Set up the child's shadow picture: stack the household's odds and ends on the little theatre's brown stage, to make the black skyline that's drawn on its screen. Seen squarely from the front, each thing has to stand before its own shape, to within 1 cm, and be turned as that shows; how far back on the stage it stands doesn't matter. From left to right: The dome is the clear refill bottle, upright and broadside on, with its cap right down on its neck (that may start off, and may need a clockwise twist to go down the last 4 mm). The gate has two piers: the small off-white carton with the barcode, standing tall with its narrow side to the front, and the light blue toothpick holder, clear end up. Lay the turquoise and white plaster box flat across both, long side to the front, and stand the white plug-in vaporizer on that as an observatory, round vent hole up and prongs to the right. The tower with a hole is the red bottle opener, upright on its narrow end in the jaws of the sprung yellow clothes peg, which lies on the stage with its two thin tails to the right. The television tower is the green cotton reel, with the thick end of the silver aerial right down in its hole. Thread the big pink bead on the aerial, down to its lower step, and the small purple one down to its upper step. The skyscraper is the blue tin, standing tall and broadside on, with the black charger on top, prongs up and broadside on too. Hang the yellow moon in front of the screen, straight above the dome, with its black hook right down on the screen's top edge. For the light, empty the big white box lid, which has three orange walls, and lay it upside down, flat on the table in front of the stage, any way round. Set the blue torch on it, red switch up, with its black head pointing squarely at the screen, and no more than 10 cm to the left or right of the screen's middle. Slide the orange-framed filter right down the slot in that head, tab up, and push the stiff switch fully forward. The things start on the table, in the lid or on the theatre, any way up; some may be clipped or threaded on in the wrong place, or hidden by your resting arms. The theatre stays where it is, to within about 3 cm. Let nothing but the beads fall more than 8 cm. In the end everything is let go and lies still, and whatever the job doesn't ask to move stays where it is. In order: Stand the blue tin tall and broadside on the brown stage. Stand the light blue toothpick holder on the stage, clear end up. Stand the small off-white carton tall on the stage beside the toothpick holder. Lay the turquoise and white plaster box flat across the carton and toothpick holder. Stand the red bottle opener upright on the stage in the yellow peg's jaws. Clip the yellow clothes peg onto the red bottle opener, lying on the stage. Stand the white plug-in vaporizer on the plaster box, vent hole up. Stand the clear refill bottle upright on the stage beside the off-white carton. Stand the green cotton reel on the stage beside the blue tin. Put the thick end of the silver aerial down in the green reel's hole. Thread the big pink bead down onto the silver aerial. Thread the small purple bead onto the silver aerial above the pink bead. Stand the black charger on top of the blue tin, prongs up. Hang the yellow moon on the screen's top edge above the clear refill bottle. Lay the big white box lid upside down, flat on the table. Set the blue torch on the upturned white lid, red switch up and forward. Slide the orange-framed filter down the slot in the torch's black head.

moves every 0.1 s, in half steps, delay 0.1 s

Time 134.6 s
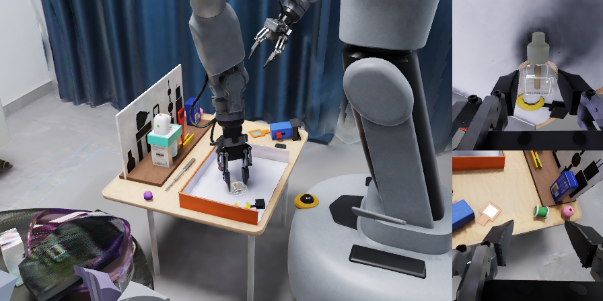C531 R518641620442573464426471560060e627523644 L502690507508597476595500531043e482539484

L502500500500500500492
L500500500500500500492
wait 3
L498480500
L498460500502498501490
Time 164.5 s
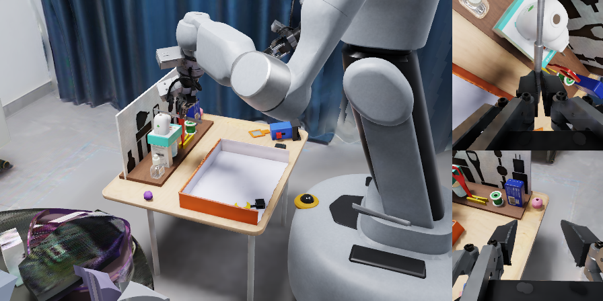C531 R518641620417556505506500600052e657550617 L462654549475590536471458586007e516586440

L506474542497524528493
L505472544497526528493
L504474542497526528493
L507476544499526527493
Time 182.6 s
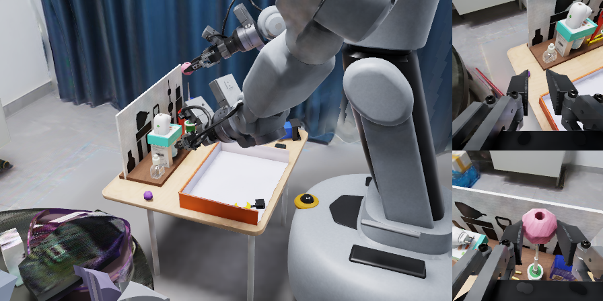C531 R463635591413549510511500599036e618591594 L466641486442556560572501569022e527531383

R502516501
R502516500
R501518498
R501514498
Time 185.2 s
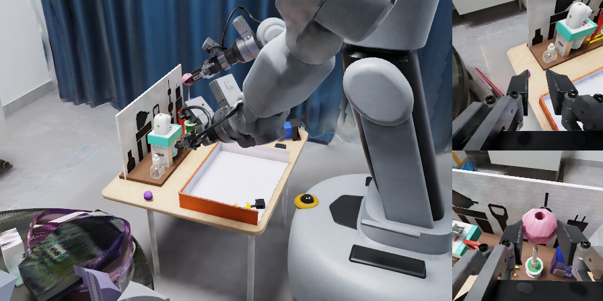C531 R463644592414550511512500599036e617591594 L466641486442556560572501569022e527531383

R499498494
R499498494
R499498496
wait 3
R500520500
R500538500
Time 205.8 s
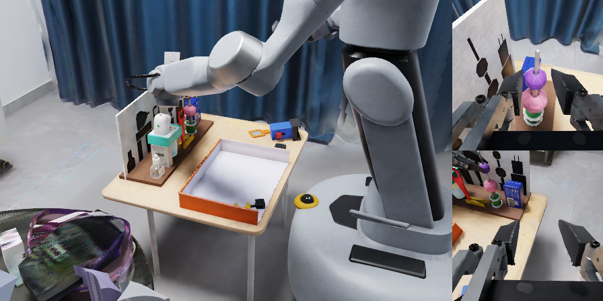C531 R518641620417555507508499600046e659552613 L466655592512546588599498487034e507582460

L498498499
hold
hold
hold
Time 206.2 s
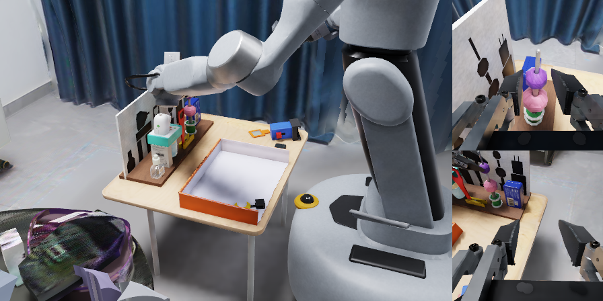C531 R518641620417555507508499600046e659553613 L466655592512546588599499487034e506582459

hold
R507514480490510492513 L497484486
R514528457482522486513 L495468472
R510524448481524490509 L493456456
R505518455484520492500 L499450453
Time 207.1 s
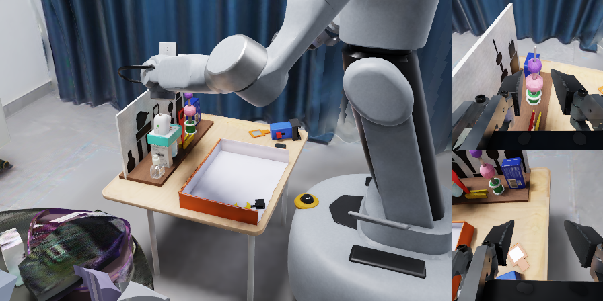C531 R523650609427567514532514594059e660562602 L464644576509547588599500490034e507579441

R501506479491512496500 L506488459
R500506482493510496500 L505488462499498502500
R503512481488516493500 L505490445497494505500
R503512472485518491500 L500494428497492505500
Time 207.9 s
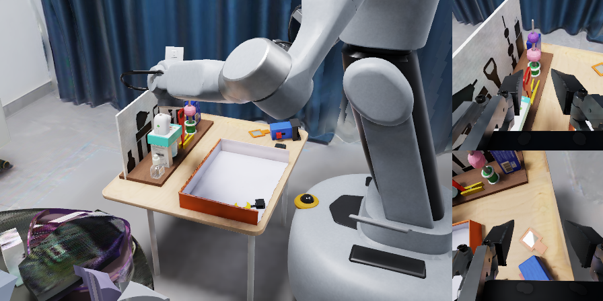C531 R526655601439577517552523582059e659571591 L465642553500551586600504497034e514573419

R498506484491512496500e489508505 L506496459e527494467
R500506485493510496500 L506496459499496502500
R503510481490514492500 L502494442497494505500
R504512474485518491500 L500498426495492505500
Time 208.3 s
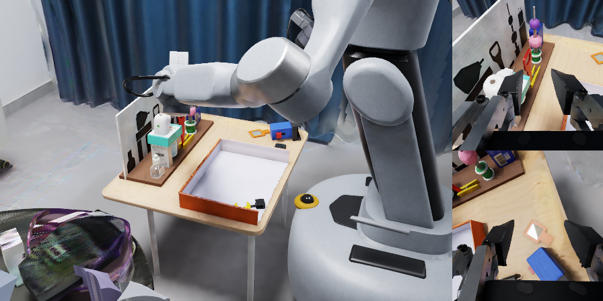C531 R527657598444581517561526575059e657574589 L465642541496552585600506501034e519570410

R498504484491512496500e486510503 L504496458499494502500
R499504488493512496500e487506514 L506496459499494502500
R504510483490514492500 L504496443497494505500
R501512473486516493500 L502500427495492505500
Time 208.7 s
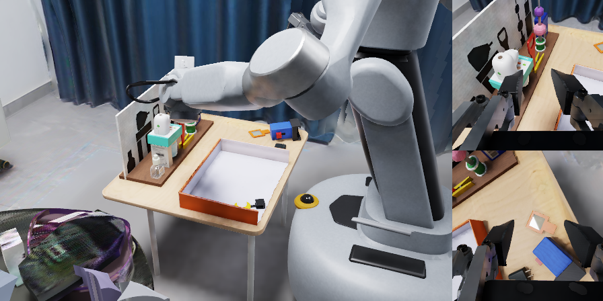C531 R528659594450585516570528565059e654577587 L466642529490554583599509506034e523564401

R500508484490510494500 L502496458
R501508487490512494500e484512502 L506496457499496502500
R503510487490516492500e481514499 L502494442499494504500
R503514481487516491500 L502500425495492503500
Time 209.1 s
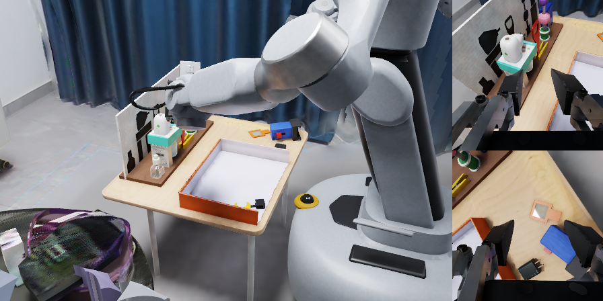C531 R529661590456589514578530555059e651581583 L466641517485555582599512510034e527557394

R500508484491512496500 L504500458
R501508487493512496500 L504498460499496502500
R506512484489516490500e482516486 L502496442499496504500
R503514479485518491500e478518485 L501500423495494503500
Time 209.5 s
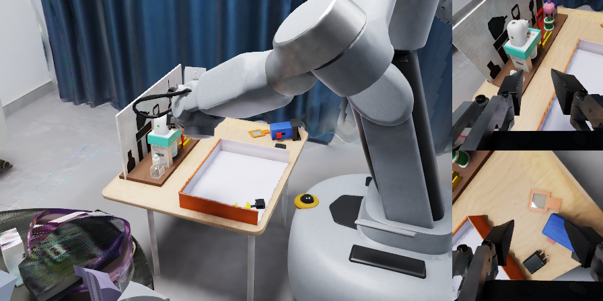C531 R530663587463592511584529545059e648584579 L467641506480556580598514514034e530549388

R499508488493510496500 L499498455
R501510487492512494500 L504498458499496502500e515476486
R504514483488516493500 L502496442e516464482
R501514479486518493500 L502504425497496503500
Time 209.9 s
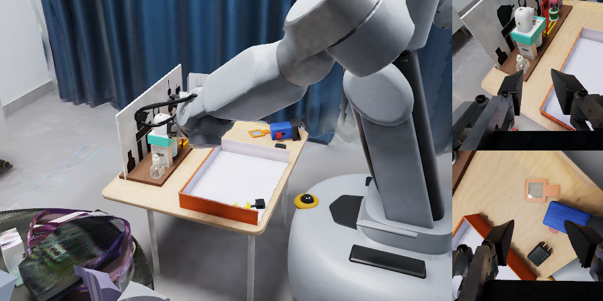C531 R531665583468595507590527535059e645587576 L467641494477557579597516517034e532541384

R503510489492512494500 L499502453
R501512481488516493500 L502502483
R507520471481524488500e473516492
R506526468480528484500e469516500
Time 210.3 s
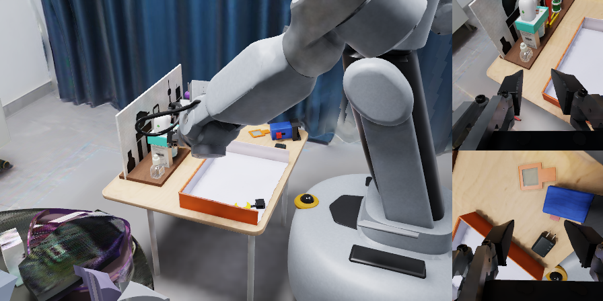C531 R532668579475597502595525520059e641589571 L467641486475558577597518518034e533535382

R509526469482526484500
R507528461480526486500
R507530463478528487500e476510504
R508532465480528486500e479506522
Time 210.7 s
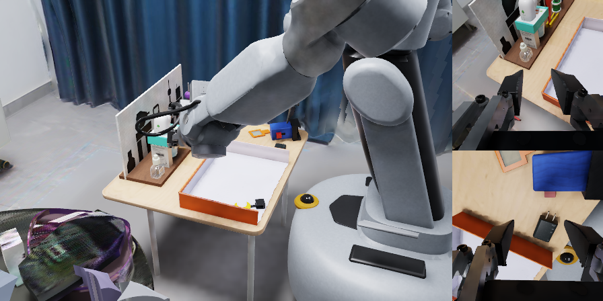C531 R534673571484598491599516497059e636592569 L467641486475558577597518518034e533535382

R510532475484520487500
R508524475487514489500
R504520483490512492500e488502526
R499518486493512496500e492498541
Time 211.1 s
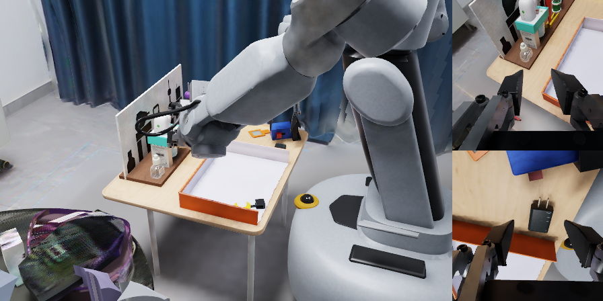C531 R536678565490598481598506482059e632594570 L467641486475558577597518518034e533535382

R505520495497508495500
R501516487495506495500
R499514488495506497500e490498527
R499512488495506497500e493496537
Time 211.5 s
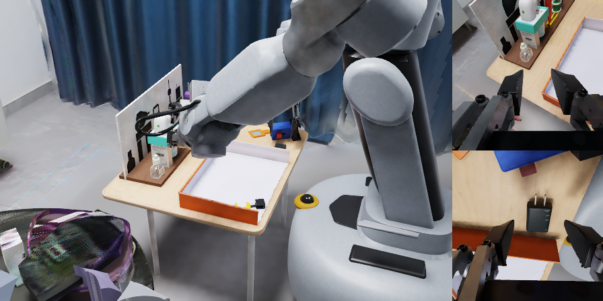C531 R536681563492597478597503475059e631593575 L467641486475558577597518518034e533535382

R503514497497504497500
R500512494495504497500
R499506496
R497500497e495498514
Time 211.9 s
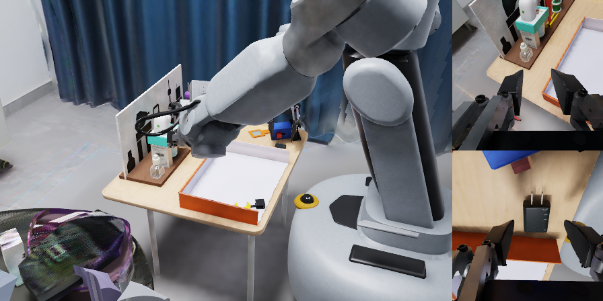C531 R536683562493597476596500472059e630593579 L467641486475558577597518518034e533535382

R497500497e498498515
hold
hold
hold
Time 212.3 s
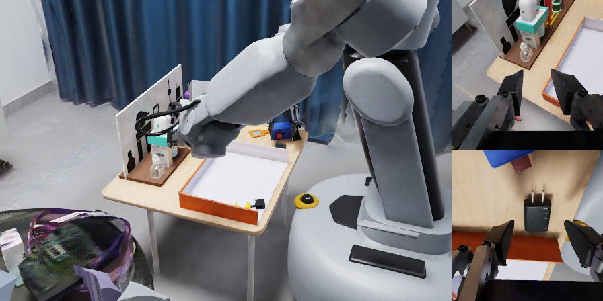C531 R536683561493597475596500472059e630593580 L467641486475558577597518518034e533535382

hold
R497514495
R496524493
R497526488
R497522488e491500513
R498514492e493498520
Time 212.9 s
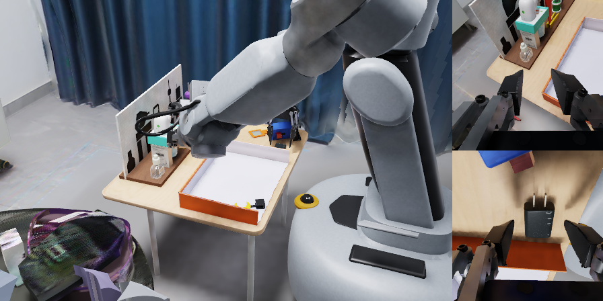C531 R535687560493597475596500471059e628593580 L467641486475558577597518518034e533535382

R502512500
R499514496
R499514494
R498510492
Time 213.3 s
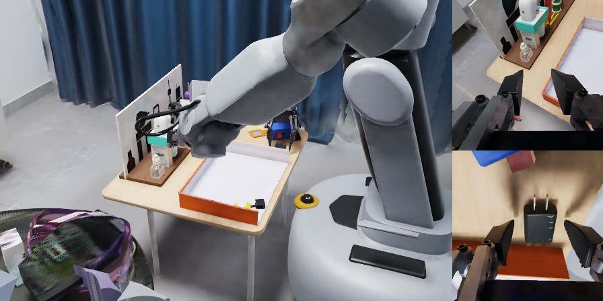C531 R535690560493597475596500472059e627593582 L467641486475558577597518518034e533535382

R499508494e494498510
R499510494e495498512
R500506500502500500492
R500502500502500500492
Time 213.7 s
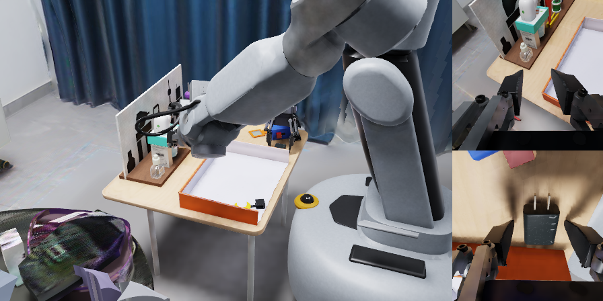C531 R535692559493597475596500471058e627593583 L467641486475558577597518518034e533535382

R502502500500500500484
R503502497500500500484
R504502499500500500484
R506500499500500498484
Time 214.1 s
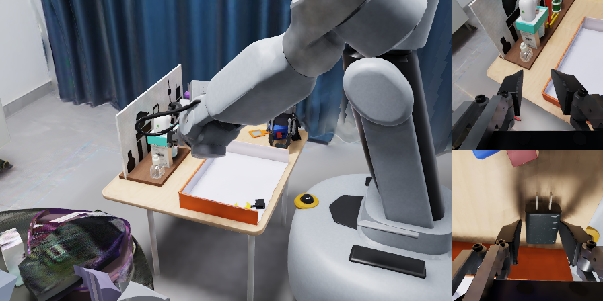C531 R534692559493597475596500471040e626593583 L467641486475558577597518518034e533535382

R504500499500500498484
R504500499500500500484
R502500500500500500492
R502500500500500500492
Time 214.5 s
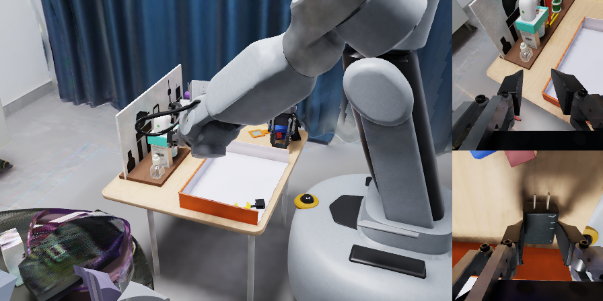C531 R535692558493597475596500471034e627593583 L467641486475558577597518518034e533535382

R502500501500500500492
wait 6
R500478500502498500490
R500456500504496501490
R485434506515488509490
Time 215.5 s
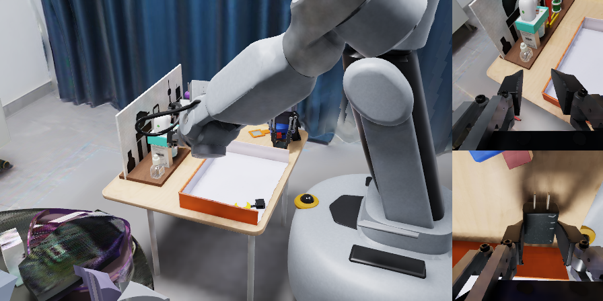C531 R535689559493597477596500472034e627592584 L467641486475558577597518518034e533535382

R476424510524480515490
R462428514527478516490
R455440517527476516490
R451452525529476516490e469492543
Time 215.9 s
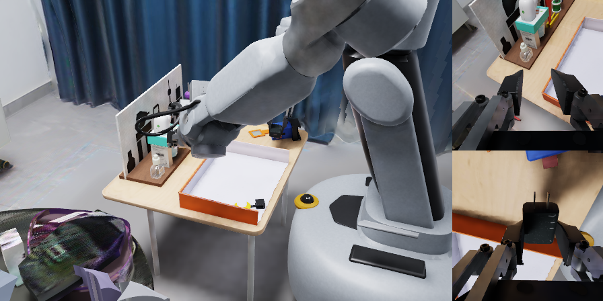C531 R530676564487599493598512486034e628591589 L467641486475558577597518518034e533535382

R452460524528476514490e467492541
R451468525528476514490
R451472525526478514490
R453478526526478514490
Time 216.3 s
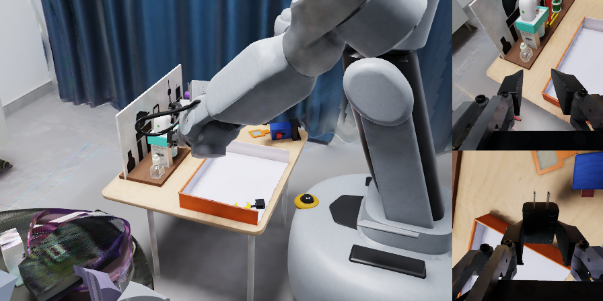C531 R520669570476596511597523506034e622589596 L467641486475558577597518518034e533535382

R453480526529476516490
R455482526529476516490
R457486525528478514490
R455488528528478514490
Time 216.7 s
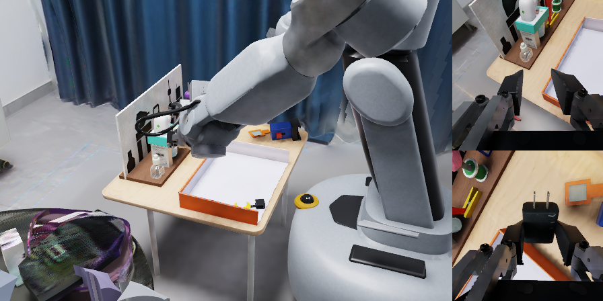C531 R511664577462589525591531528034e619588600 L467641486475558577597518518034e533535382

R455488528528476514490
R458490529530478513490
R456490530530478513490
R455492528528478512490
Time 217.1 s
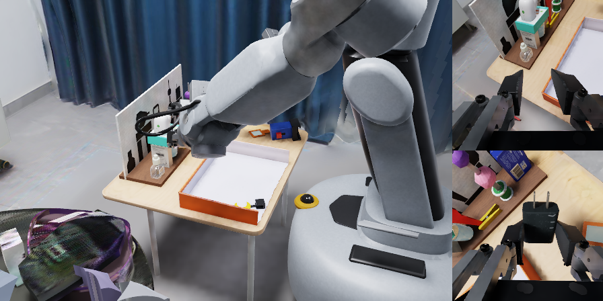C531 R501661583448577536581532549034e616587603 L467641486475558577597518518034e533535382

R456490532528478514490e494496508
R454490532530478513490e496496507
R458494531530478511490
R455492534528478514490
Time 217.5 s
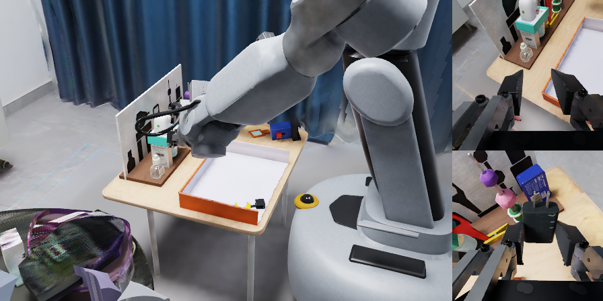C531 R491659590434563541568527568034e614586605 L467641486475558577597518518034e533535382

R451492537528478514490
R451494537530480513490
R448492538530480513490
R448496538528480512490
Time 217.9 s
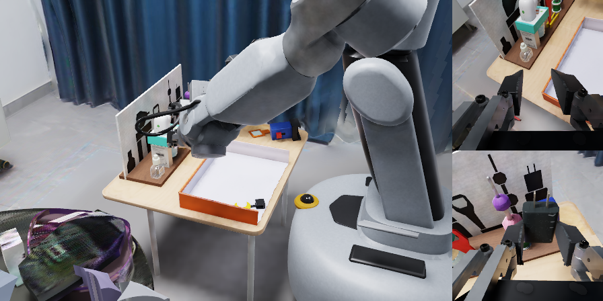C531 R480656597421546541554518583034e611585609 L467641486475558577597518518034e533535382

R452498539525482510490e482500502
R463500532518488508490e487502497
R471508526514492507490
R473508517512492505490
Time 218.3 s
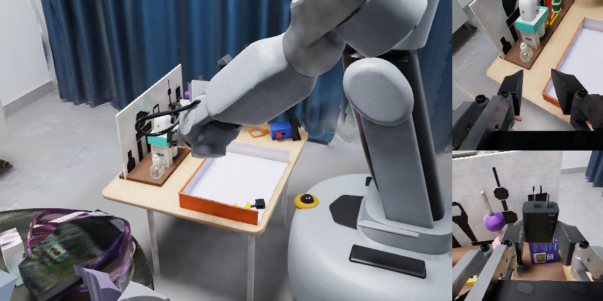C531 R472655604414534538542507590034e607584610 L467641486475558577597518518034e533535382

R479514514509494504490
R481508507507494504490
R484508504505496503490
R485506506505496503490
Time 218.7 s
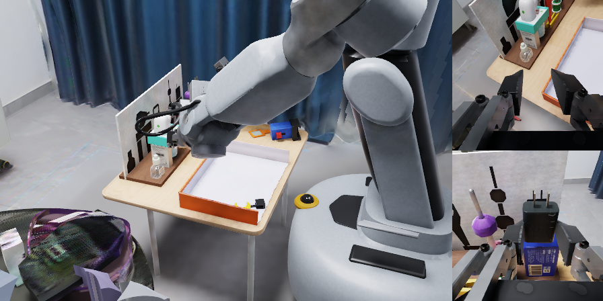C531 R468658606411529536538503592034e604585609 L467641486475558577597518518034e533535382

R484504504505496503490
R485504506505496503490
R486504501505496503490
R490502500
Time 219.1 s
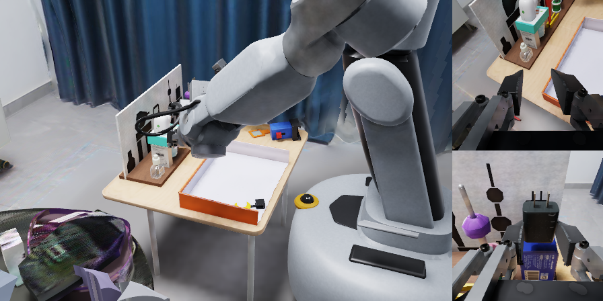C531 R466659608410527534536500593034e602585609 L467641486475558577597518518034e533535382

R495500497
R495496495
R495496495
R495496495
R495496495
R495496495
R497498495
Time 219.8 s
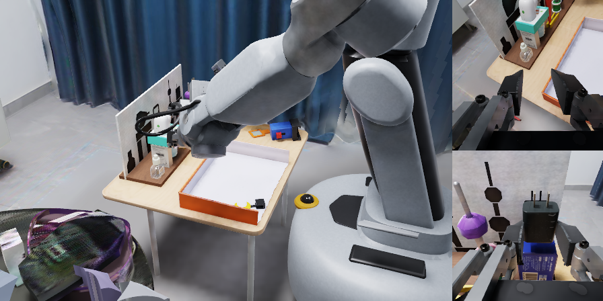C531 R465659608410526534535499594034e602585608 L467641486475558577597518518034e533535382

hold
hold
hold
hold
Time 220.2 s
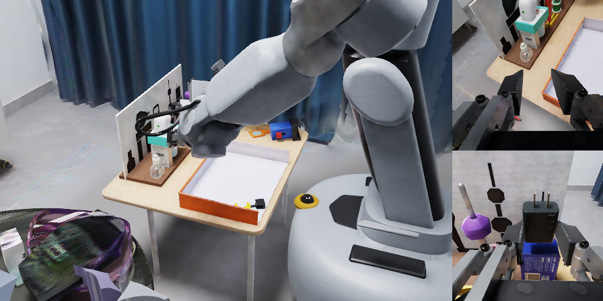C531 R465659608410526534535500594034e601585608 L467641486475558577597518518034e533535382

R499508502500500498490
R499516502501498496490
R500518502
R501516504501500496490
R500514502
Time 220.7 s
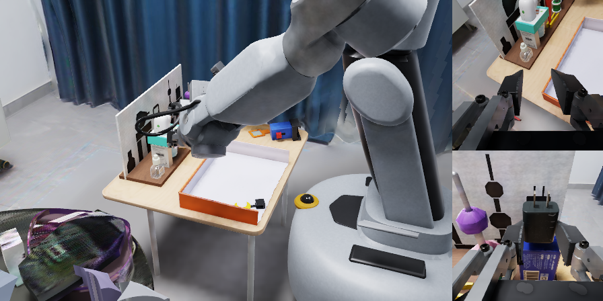C531 R464661608410527533534499594034e601585608 L467641486475558577597518518034e533535382

R498512500
R500512500
R502510501
R500506502
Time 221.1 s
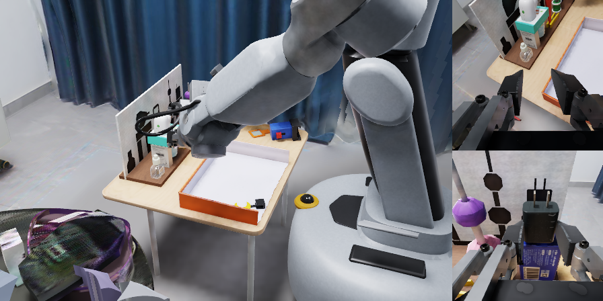C531 R464663608410528533534498594034e600586607 L467641486475558577597518518034e533535382

R500504500
R500502500498500500522
R500502500500500500522
R502502501500500500516
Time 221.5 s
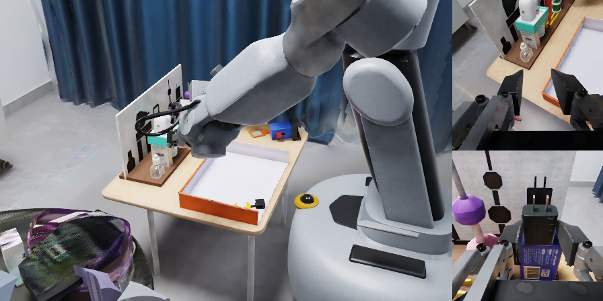C531 R464664608410528533534498594044e600586607 L467641486475558577597518518034e533535382

hold
hold
R502504501
R502504501
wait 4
R517496496 L524518504496486493516
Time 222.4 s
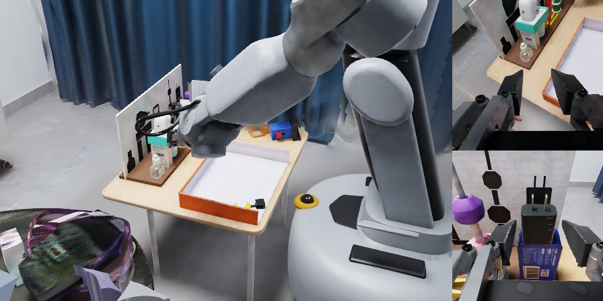C531 R464664608410528533534498594054e600586607 L467641486475558577597518518034e534535382

R536490489 L548534509495472487516
R529492491 L553524514499484488511
R537486493500498498500 L542516512500486490500
R555474497497498497500 L528518505496478491500
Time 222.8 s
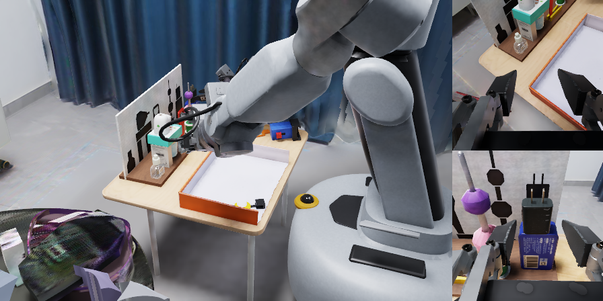C531 R470662606410528533534499594054e604585609 L473645487468562572594512532049e535535381

R564478499 L542522512497482488500
R560474501495498497500 L538518513497482488500
R560470510495496495500 L532518506497480488500
R565468521494496493500 L536518512497480488500
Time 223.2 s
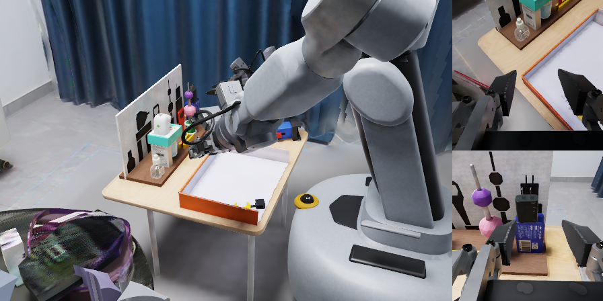C531 R482658607410532531533500594054e614579615 L479650487461567564589507546050e536536381

R537476509495496497500e542470520 L527512508498488492500
R537476507495496497500e542468518 L525508510500488494500
R551472516494496493500 L523516502496482491500
R565468527496496493500 L535518510497480488500
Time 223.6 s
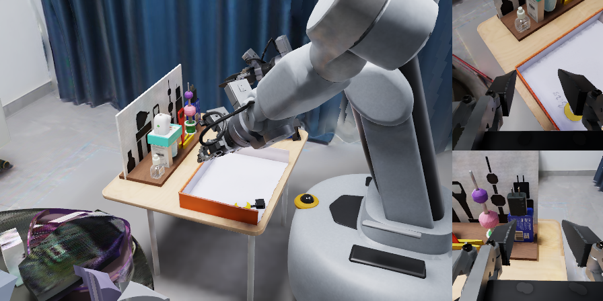C531 R492654610411537527530503595054e623571622 L483652488458570557582504557050e537539382

R538476513 L521508509500488494500
R537478509495498497500 L524512506498488492500
R549472517492496494500 L523516502496482491500
R561468528494496493500 L532514511497480488500
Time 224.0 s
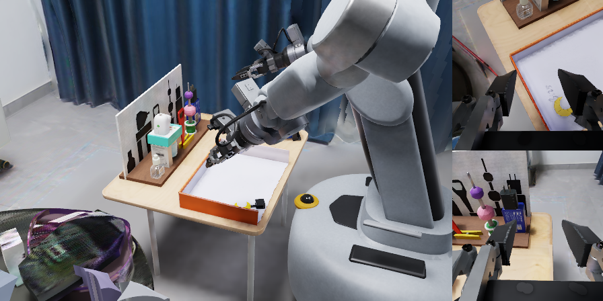C531 R502649614412541524529505596054e630560628 L487655489455574550575500566050e539544382

R536476514 L520510505498488492500
R538478511497496497500 L518510508500488494500
R552472518495496495500 L521516503498480490500
R563470530497496495500 L531516509497480488500
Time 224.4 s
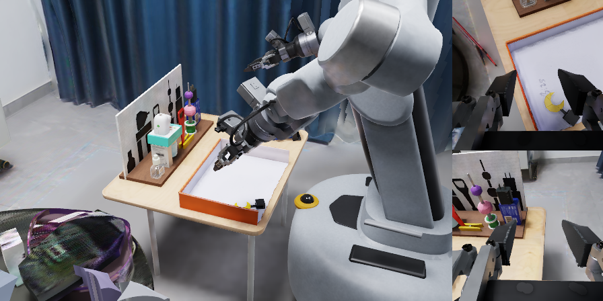C531 R512644618413545521527508596054e634548634 L492658489454578543566497575050e542550384

R538480511 L516506508499488494500
R513492503 L522512507498482492500e528538514
R501498496e509504496 L530522505495470487500
Re509504494 L544526512496468483500
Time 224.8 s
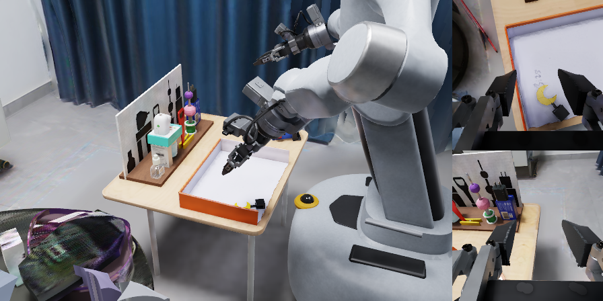C531 R519641620413546519525509596054e636538637 L496661490454582534554496584050e547558387

L535524510494468485500
L537526509494468485500
L539528509496468484500
L538532505494468485500
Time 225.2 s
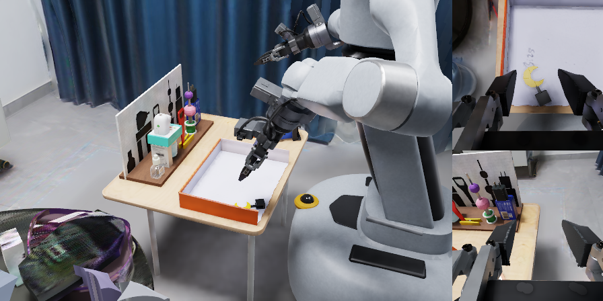C531 R519641621413546519526509596054e637538636 L505667492457588519531494595050e555571395

L538534505494468483500
L539538507494468485500
L532536504495472489500e545544549
L527530501495480489500
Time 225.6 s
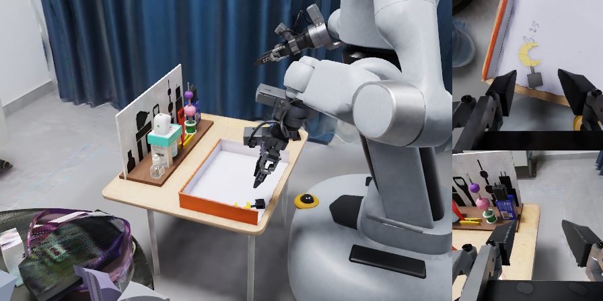C531 R519641621413546519525509596054e637538636 L513673493464593507508496600050e563581404

L516526498496484491500
L508524500499488494500
L506522500499490496500
L506518499497492497500e520514522
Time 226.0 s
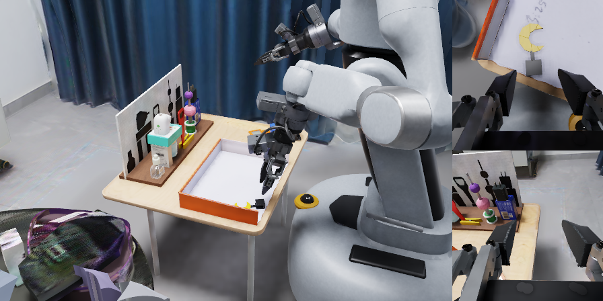C531 R519641620413546519525509596054e637538636 L516679493469595501497498600050e568586411

L504516501497492497500e522512521
L506516499499492496500
Re509504494 L506516499499492496500
Re509506494 L508514500499492496500
